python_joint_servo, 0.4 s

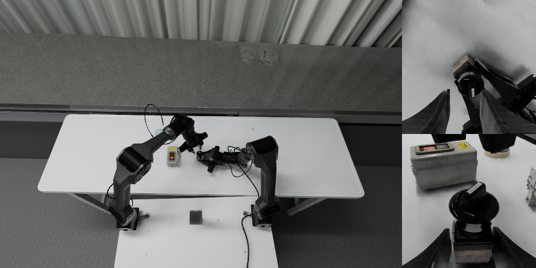R joints 21 119 -34 -54 -65 7, 280 -32 25, 31 88 -35, 94 -34 0, 32. L joints -39 113 -90 -14 68 -67, 288 -8 106, -4 -17 -98, 48 -87 14, 29. Camera -170 -17 1029, 51 -2 -86, -3 -100 0
right.servo_j([0.369, 2.082, -0.595, -0.947, -1.132, 0.127])
right.gripper.move(0.032)
left.servo_j([-0.679, 1.968, -1.572, -0.237, 1.183, -1.175])
left.gripper.move(0.029)

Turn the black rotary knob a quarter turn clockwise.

right.gripper.move(0.014)
left.servo_j([-0.708, 1.996, -1.557, -0.238, 1.132, -1.211])
left.gripper.move(0.026)
